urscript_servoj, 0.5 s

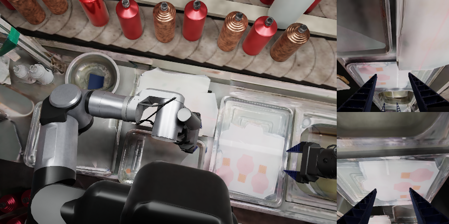R joints -10 -103 33 -101 -122 53 -7, 251 -397 97, 2 28 -96, -100 1 -1, 65. L joints -68 33 -61 -113 68 78 -89, 269 -76 118, -1 -33 -95, 100 -1 0, 65. Camera 142 1 1076, 20 4 -98, 20 -98 0
servoj([-0.1683, -1.7922, 0.5808, -1.7576, -2.1380, 0.9285, -0.1180]) # right
rq_move(95) # right
servoj([-1.1850, 0.5734, -1.0635, -1.9764, 1.1866, 1.3649, -1.5534]) # left
rq_move(94) # left

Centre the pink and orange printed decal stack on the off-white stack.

servoj([-0.1322, -1.7091, 0.6193, -1.6448, -2.1040, 0.9149, -0.2185]) # right
rq_move(94) # right
servoj([-1.1796, 0.4287, -1.1373, -1.8955, 1.0777, 1.3378, -1.6150]) # left
